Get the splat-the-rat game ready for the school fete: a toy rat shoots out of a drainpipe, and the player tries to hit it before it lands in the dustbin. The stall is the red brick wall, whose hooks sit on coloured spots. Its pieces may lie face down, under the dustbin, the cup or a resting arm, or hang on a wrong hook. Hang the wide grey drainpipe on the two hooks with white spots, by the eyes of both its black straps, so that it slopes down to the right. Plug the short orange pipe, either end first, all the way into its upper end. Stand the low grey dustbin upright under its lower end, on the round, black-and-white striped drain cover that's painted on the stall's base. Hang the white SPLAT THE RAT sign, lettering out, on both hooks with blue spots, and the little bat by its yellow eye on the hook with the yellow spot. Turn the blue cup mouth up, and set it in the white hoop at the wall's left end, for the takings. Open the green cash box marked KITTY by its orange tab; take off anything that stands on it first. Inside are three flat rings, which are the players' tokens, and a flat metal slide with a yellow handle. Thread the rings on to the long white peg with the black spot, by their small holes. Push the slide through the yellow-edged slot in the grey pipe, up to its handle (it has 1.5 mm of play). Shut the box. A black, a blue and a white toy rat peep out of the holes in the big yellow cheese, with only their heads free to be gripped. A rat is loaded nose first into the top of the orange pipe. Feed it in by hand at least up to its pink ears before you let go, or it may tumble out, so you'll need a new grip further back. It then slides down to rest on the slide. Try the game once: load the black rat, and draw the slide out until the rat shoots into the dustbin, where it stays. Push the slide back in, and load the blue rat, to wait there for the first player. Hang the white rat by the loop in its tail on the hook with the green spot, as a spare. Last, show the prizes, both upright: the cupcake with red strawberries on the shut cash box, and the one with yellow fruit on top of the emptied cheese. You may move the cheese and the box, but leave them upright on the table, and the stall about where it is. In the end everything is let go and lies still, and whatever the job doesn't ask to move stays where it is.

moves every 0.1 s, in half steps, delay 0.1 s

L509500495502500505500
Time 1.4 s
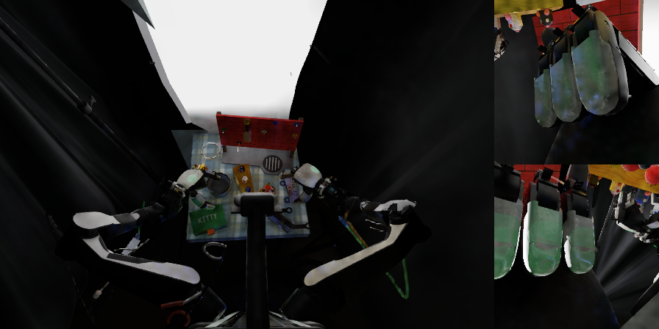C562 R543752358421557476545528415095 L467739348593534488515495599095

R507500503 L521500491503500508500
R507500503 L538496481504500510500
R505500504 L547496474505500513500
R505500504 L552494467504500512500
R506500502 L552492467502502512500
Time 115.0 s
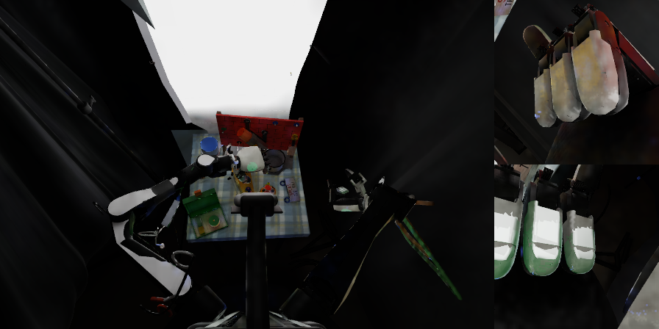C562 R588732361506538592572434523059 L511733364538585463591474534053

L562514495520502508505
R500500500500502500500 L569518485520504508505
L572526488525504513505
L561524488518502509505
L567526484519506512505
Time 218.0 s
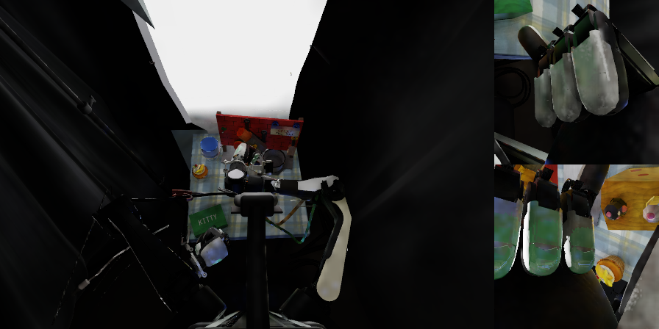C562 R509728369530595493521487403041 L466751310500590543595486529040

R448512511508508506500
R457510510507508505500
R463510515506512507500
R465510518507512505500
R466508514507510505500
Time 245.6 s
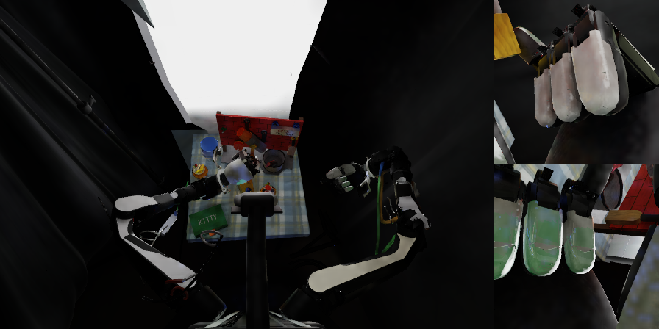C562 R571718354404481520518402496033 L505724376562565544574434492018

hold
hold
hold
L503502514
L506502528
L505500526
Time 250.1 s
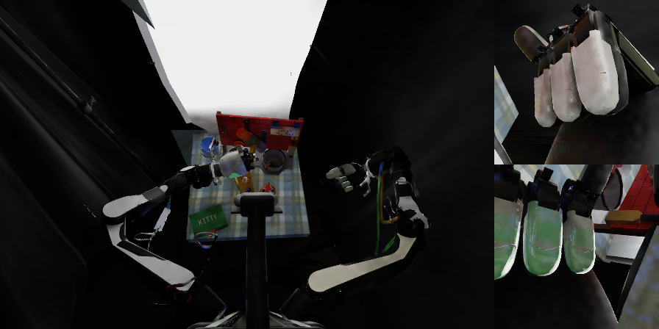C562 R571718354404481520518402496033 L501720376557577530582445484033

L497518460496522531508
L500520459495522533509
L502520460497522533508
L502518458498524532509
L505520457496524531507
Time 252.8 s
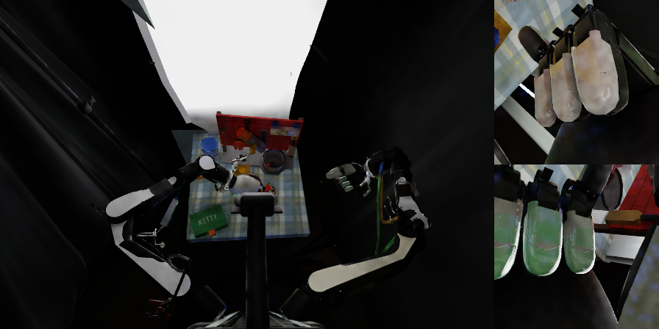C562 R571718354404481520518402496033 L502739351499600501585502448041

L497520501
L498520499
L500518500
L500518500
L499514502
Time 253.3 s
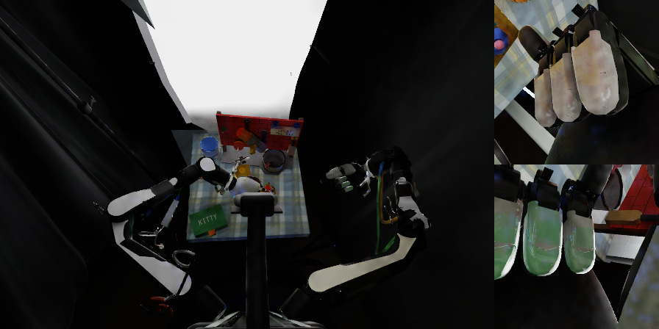C562 R571718354404481520518402496033 L501742351499600501585501448041

L497508501500500500460
L498506499500500500460
L498506499500500500470
L500504500500500500486
L500504500500500500486
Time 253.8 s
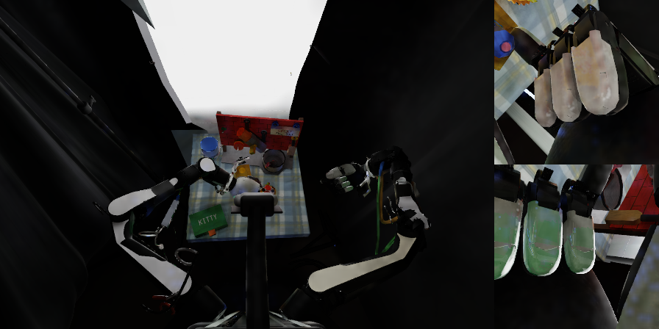C562 R571718354404481520518402496033 L501743351500600501585501448018

L501504498500500500486
L501502498
hold
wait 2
R494500500506496500500 L500488500
R487500501513490501500 L500474500
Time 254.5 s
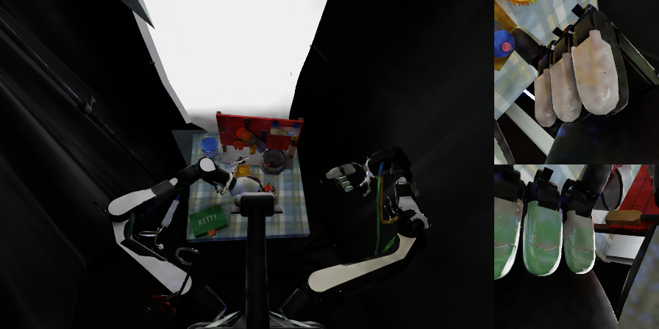C562 R571718354404481520518402496033 L501743351500600501586501448018

R475500503520482504500 L499450502
R464500504528478505500 L502430501
R456500506530476506505 L499420502
R455498503530476506505 L501420503
R457498504530476506506 L502426501504502495490
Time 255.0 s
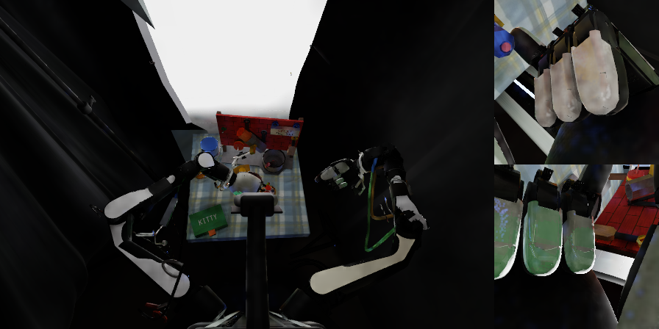C562 R565717354403477500523405479033 L502732351499600500586501448018

R455498503531476504506 L502430501507504494490
R455498505531476504507 L503450497518506488490
R455496505531474504506 L509466495527508483490
R455496505531474504507 L507484488529508482490
R455496505530474506506 L506490485529510482490
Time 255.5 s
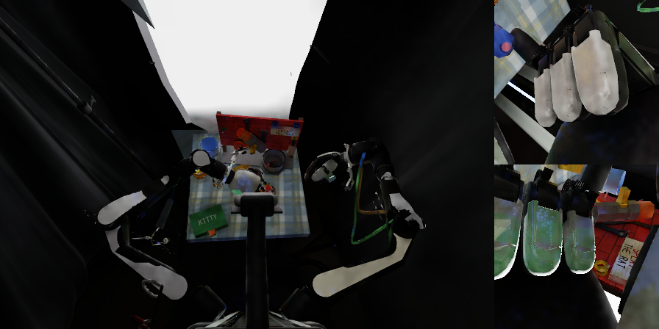C562 R556717355406477473532414461036 L504721351508599515582502443018

R454496502530476506507 L507494483531510482490
R454496502531476504506 L508494482531508482490
R454494502531474504506 L510498480530508484490
R455494503531474504506 L510498480530508484490
R455494503531476504506 L509498482530508484490
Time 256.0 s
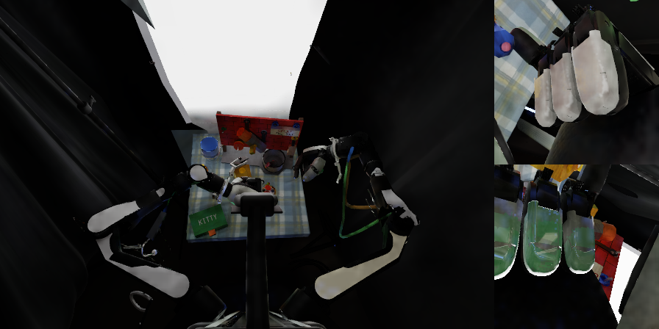C562 R547716355416485449545428447039 L507720348524588541577508436018

R454494502529476503506 L510500480530508484490
R455494503529476503505 L510500480531508487490
R456496501532474502505 L512500481531508487490
R454496501532474502500 L512498481531508487490
R455494499531474504500 L512498481529508486490
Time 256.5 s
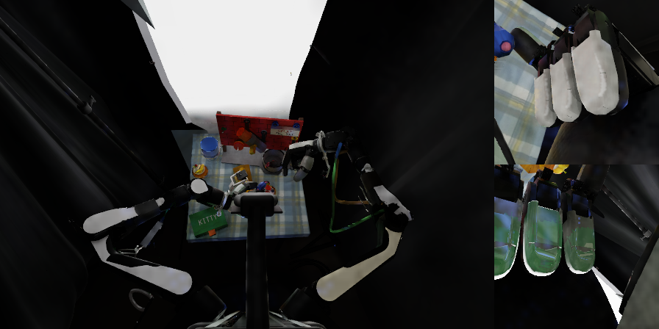C562 R538716356428500430558444441042 L511720343540568562572519433018

R455494499531474504500 L512498481531508487490
R458494498529476503500 L513498484531508487490
R460494497529476503500 L511498483531506489490
R466496494527478503500 L510498487526506489490
R474498494519484501500 L509496489516504492490
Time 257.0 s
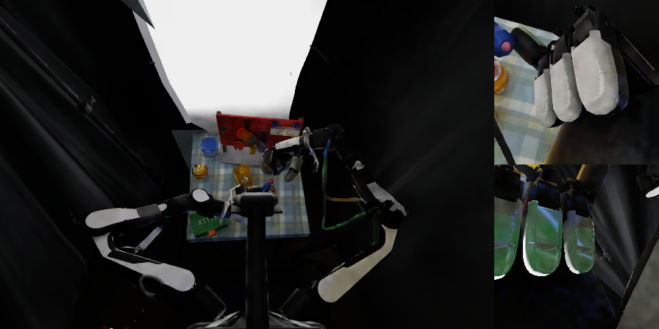C562 R528715356446520418573462442042 L514720339552540575569532435018

R481498494514488502500 L508494492521504491490
R485500494514488502500 L508490492528506490490
R491500496508492501500 L504496495518504492490
R495498496 L503492499520502493490
R498500499 L499484502530502491490
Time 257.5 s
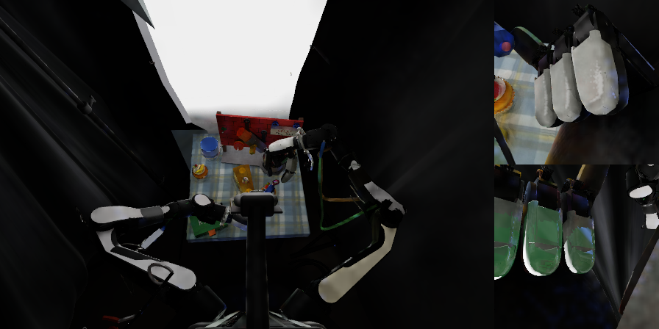C562 R525715355452527417577468445042 L516719336558523578568539438018

L497486503525502491490
L496490505518500492490
L496492505510500496490
L498496506
L498494506
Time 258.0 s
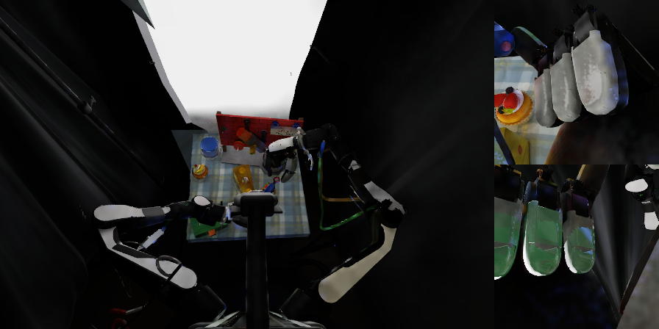C562 R525715355452527417577468445042 L515717335560507580569546444018

L500494504
L500494504
L501494503
L499494502
L499496502
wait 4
R498506484501504498500
R496512472501508498500
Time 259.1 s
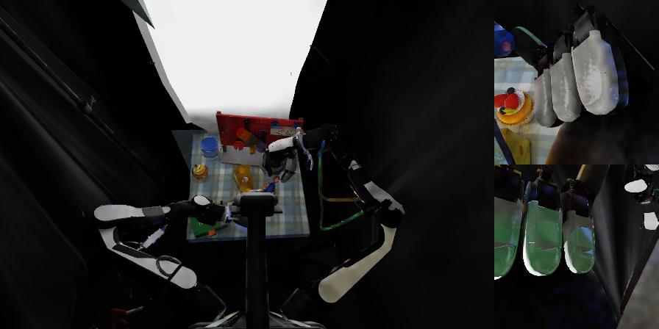C562 R525715355452527417577468445042 L515717336560506580569546444018

R500510474501506498500
R501510481
R496508483
R495508485
R498504488
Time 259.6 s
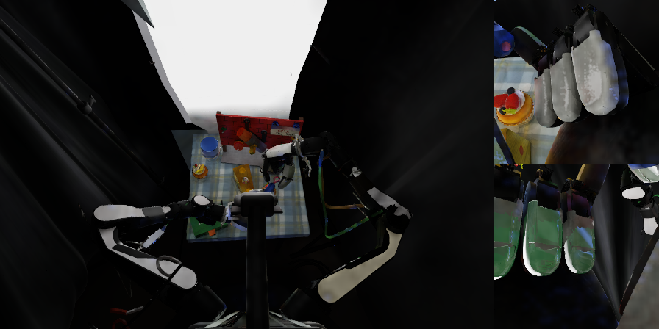C562 R523717349450528418576468443042 L515717336560506580569546444018

R499504493
R498504490
R496504488
R495504487
R497504492
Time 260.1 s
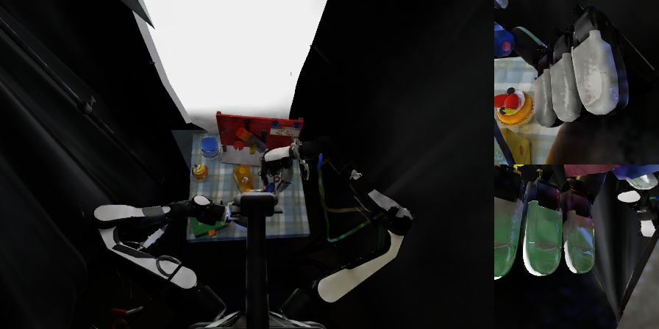C562 R521717346450528418576468443042 L515717336560506580569546444018

R502504496500502500460
R503502499500502500460
R504502502500502500470
R504500502500502500482
R504500502500502500482
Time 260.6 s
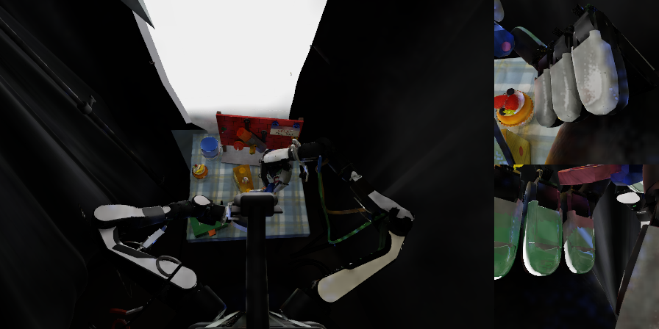C562 R521718346450528418575468443023 L516717335561506579569546444018

R504500502500500500482
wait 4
L500500500500498500523
L500500500498498499523
L499500502498500499519
L500500500500500500511
L501500498502500501508
L501500498500500500506
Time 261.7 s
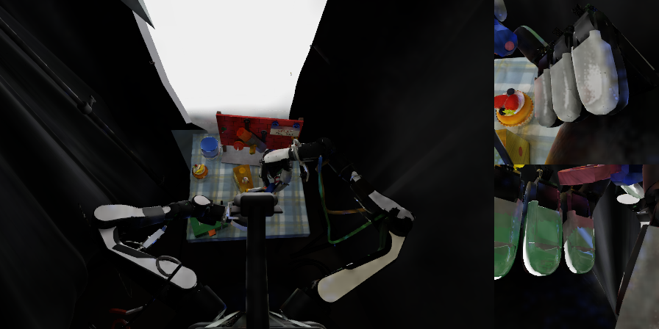C562 R521718346450529418575468443023 L515717336560507580570545444030

L500500500500500500505
L500500500500500500505
L500500500500500500505
L500500500500500500505
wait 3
R494498508506496496490 L487498484
R487494516511490494490 L476498469
R475488529519480491490 L467498458
R465482538522474488490 L466498458
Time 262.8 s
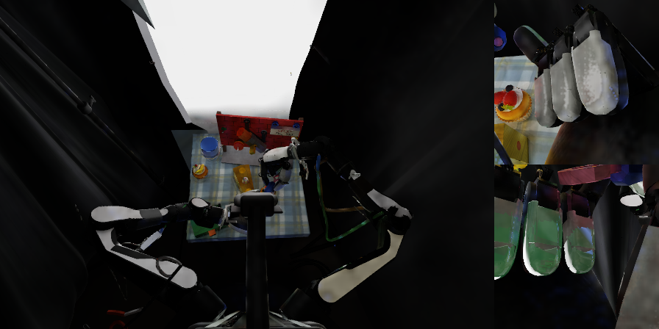C562 R521718348454533418576468444023 L513716333560505580570546445031

R456478543526472485490 L478498476
R453478541528472485490 L489500491
R452476538528470485490
R454476539526470485490
R454476539527472483490
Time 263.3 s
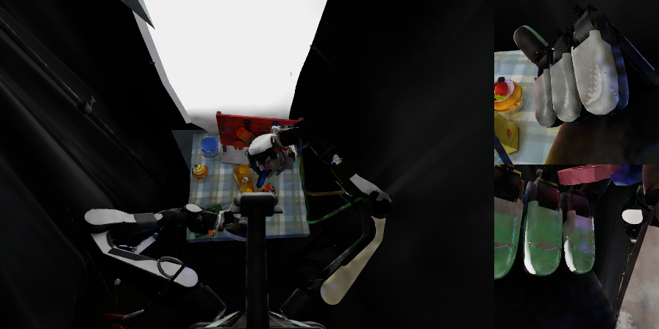C562 R513714358477556420583469454023 L509716328560507580570546444031

R454476539527472483490
R454476539527472483490
R454476539527472483490
R452474537527474483490
R452474537527474483490
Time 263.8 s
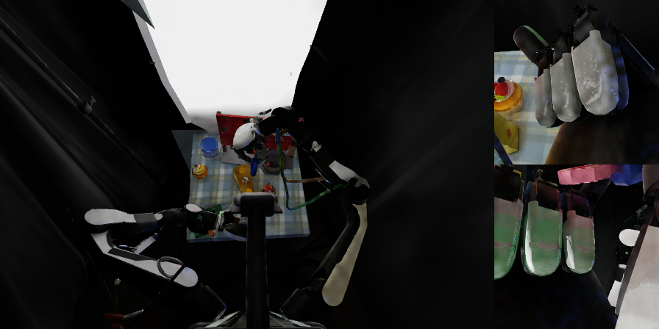C562 R505709368503574433588466466023 L509716328560506580570545444031

R452474537527472483490
R454476537527472483490
R453476535527474483490
R455476536527474483490
R455476536527474483490
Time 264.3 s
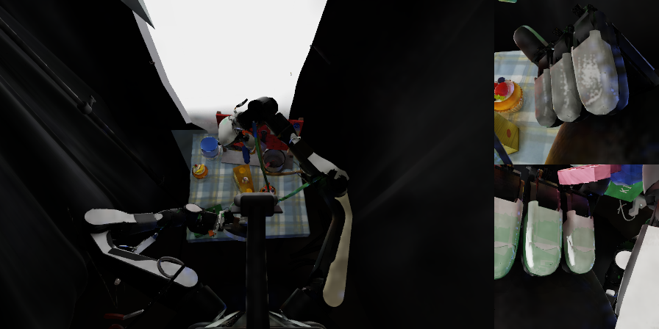C562 R497704378526585455589460477023 L509716328560506580570545444031

R458476534525476482490
R458476534525476482490
R458478534527474481490
R460480535527474481490
R462482534525474482490
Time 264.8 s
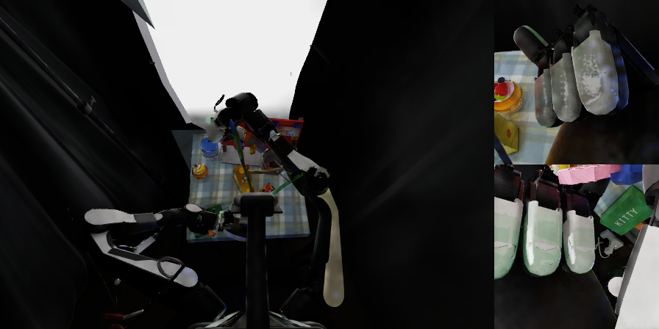C562 R489699388546587483586451485023 L509716328560506580570545444031

R467486534522476483490
R473490530519480484490
R478492521516486487490
R482498517513488488490
R487498516513488490490
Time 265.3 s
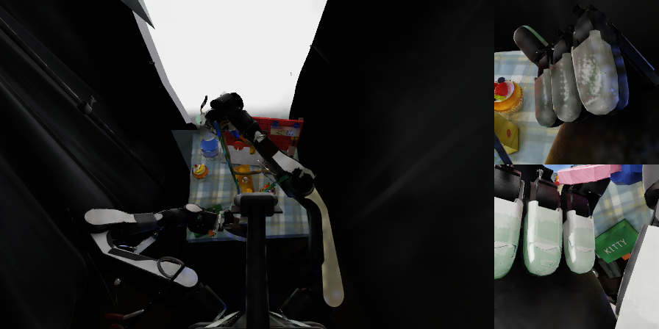C562 R483695396558582507582443490023 L509716328560506580570545444031

R491500516510488491490
R493500517510490491490
R495500513508492492490
R493500512508490490490
R493498512510488491490
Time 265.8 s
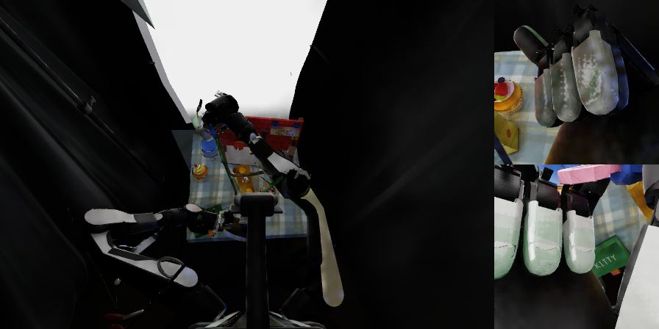C562 R482695400562576519578438493023 L509716328560506580570545444031

R494498508507492494490
R498500504
hold
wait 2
R504506502
R508512501
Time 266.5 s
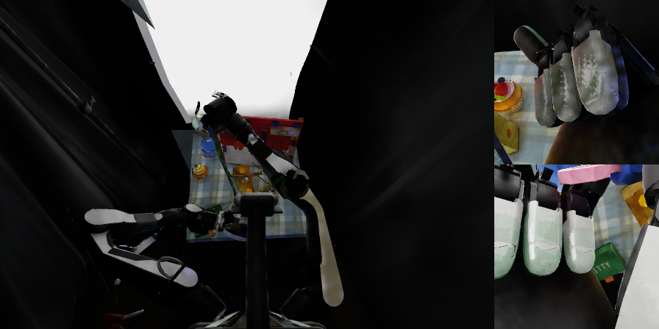C562 R481695401564573524576436494023 L509716328560506580570545444031

R515520500
R523526501501500498490
R532528502
R530526501
R523518503
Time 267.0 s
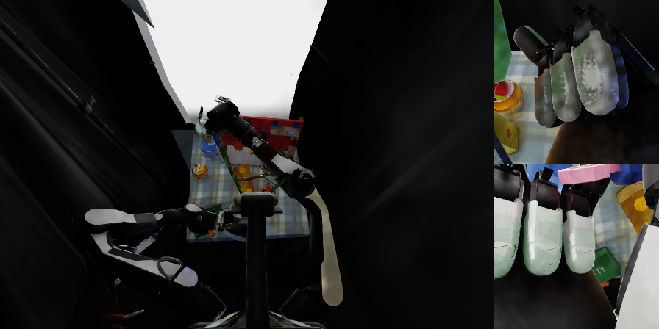C562 R484700400564572525576435494023 L509716328560506580570545444031

R520514504
R516512502
R517512501
R516512502
R516512502
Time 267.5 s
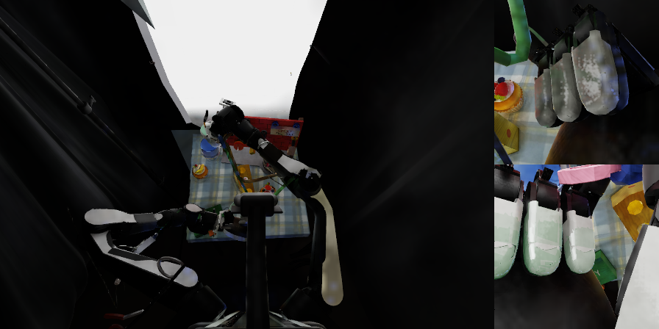C562 R487703400564572525576435494023 L509716328560506580570545444031

R516514502
R513510501
R508504501
R506500502
hold
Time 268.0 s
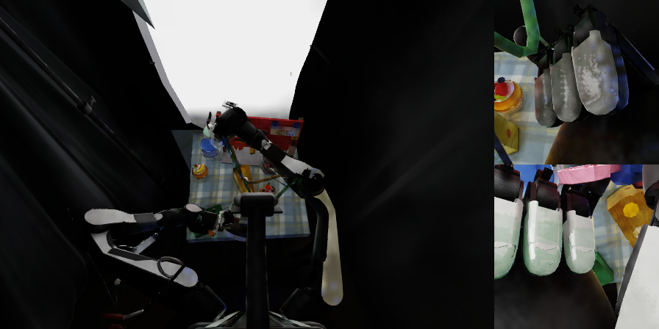C562 R489706400565572525575435494023 L509716328560506580570545444031

hold
hold
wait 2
R500500500500500500523
R500500500500500500523
R500500500500500500519
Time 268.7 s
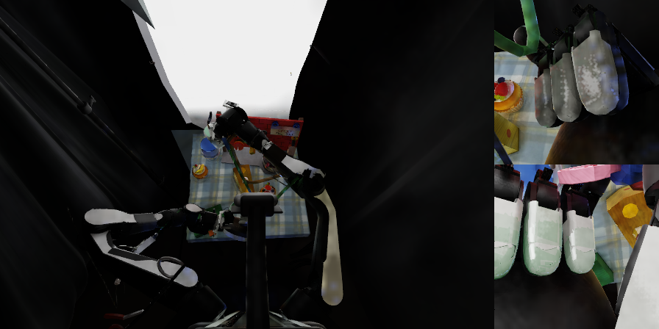C562 R490706400565572525575435494026 L509716328560506580570545444031

R498500499500500500511
R498500499500500500507
R500500500500498500506
R500500500500498500505
R501502498500500500505
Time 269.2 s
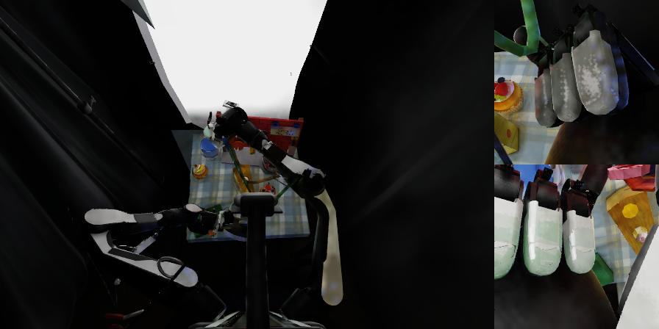C562 R490706400565572525575435494035 L509716328560506580570545444031

hold
hold
hold
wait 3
R491490496 L482504508499496502500
R483480495 L462508514497492503500
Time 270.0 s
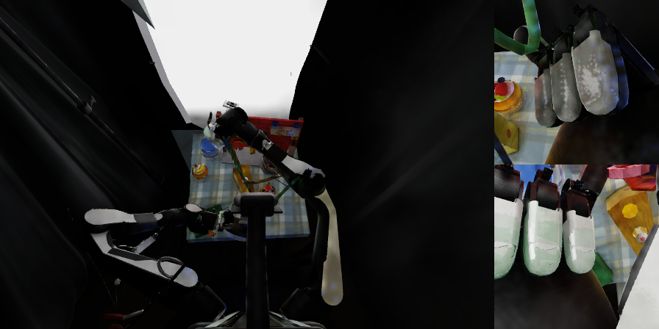C562 R490706400564572525576435494036 L509716328560506580570545444031

R474472489502502501500 L439512522494488504500
R467468486 L428514529493488506500
R467470486 L426516532494486508500
R479484483505508504500 L426514532494486508500
R491498479508518506500 L425512530495486507500
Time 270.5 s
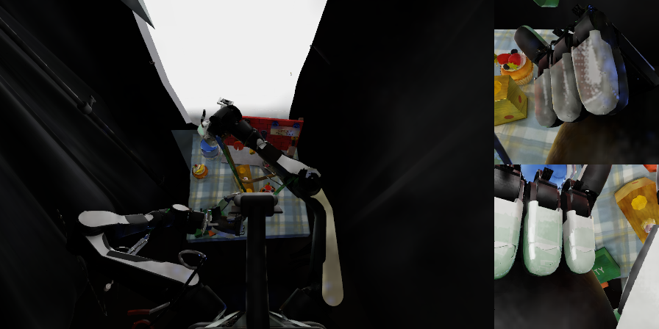C562 R485700398564573524576436491036 L496719333553513584573545448031

R495504481508516506500 L428512529495488507500
R504514480508518506505 L425514530494486508500
R507518477510522506505 L425512530494486508500
R507520477512520507505 L426510528495486507500
R505522476512520507506 L426510528495488507500
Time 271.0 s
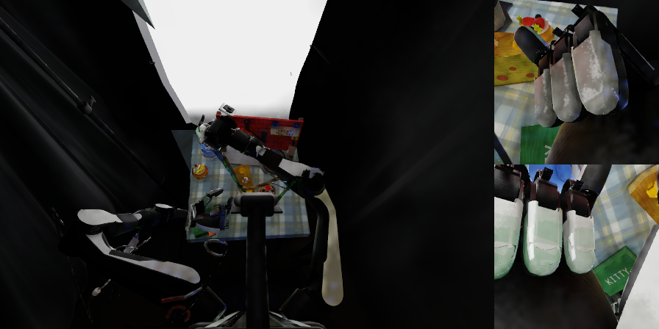C562 R485702393563576517577442472036 L479722339543520588576546453031

R508524475511522509506 L426512528494486508500
R507526477510520508505 L428512529494486508500
R507526477510520508506 L427510526494488508500
R508526475511520509505 L425510525495488507500
R506526474512520507505 L427510526495488507500
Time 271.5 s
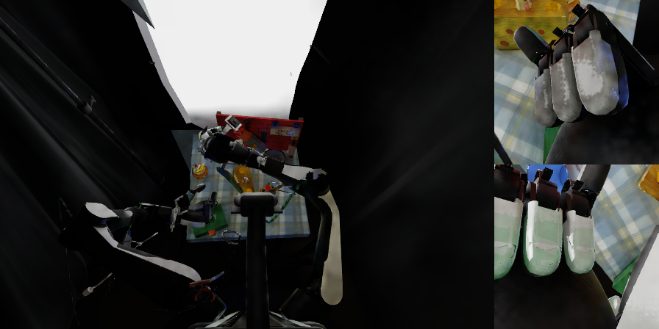C562 R487707386559580511573452452039 L463725345532526591578547459032

R506528474512520507506 L428512527492486508500
R507528473511520509505 L427510526492486508500
R507526473510518508505 L429510525494488508500
R509528473511520509505 L427510524494488508500
R509528473511522509505 L427510526494488508500
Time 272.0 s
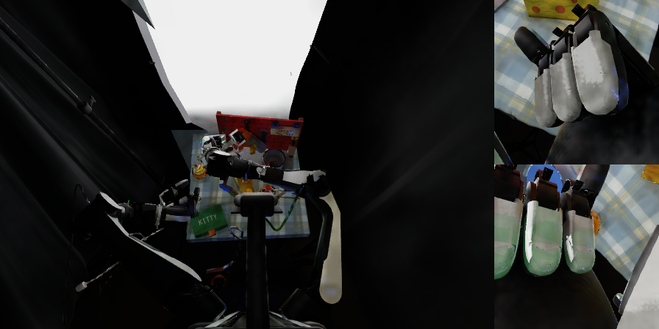C562 R488714380553585507566465434041 L446727350521532592579550465032

R509528473510520506505 L430512523495488507500
R511532468513522510505 L438510520493488506500
R511538463516528513500 L444510516493490506500
R514544460518530514500 L468506510497494503500
R513542462516528513500 L487504505
